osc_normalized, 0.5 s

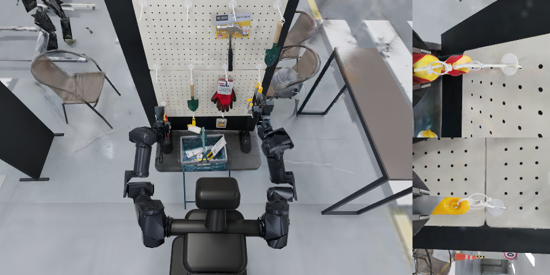R 646 -235 589, 100 3 0, 3 -100 0, 23. L 621 279 359, 73 3 -69, 4 -100 0, 33. Camera -163 44 1515, 52 -1 -86, 1 -100 2

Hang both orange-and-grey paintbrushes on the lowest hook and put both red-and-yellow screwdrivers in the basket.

[-0.082, -0.030, -0.475, 0.000, 0.002, -0.001, 0.86, -0.215, -0.258, 0.042, -0.387, 0.090, 0.297, 0.69]
